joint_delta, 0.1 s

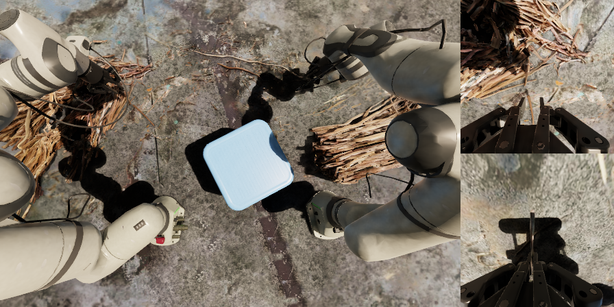R joints 16 35 -16 -110 48 140 61, 631 -316 41, 7 34 -94, -99 12 -3, 5. L joints 36 19 -19 -118 1 133 -20, 553 549 132, -1 -11 -99, 60 -80 9, 30. Camera 196 76 861, 8 -1 -100, -3 -100 1

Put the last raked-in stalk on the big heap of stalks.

R500500500500500500500495 L440506495493498524378501
